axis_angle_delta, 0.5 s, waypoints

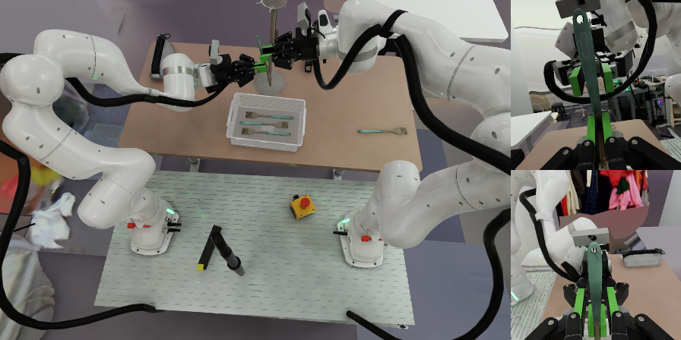R 427 3 337, 2 97 -26, 100 -2 0, 28. L 427 7 281, -1 -97 26, -100 1 0, 9. Camera -258 -5 980, 40 2 -91, 6 -100 0

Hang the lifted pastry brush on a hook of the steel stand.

right position: 0.1 0.0 0.0; rotation: -0.17 -0.01 0.99 0.4; gripper: 0.0
left position: 0.0 -0.1 0.0; rotation: -0.96 0.03 -0.29 0.3; gripper: 0.0
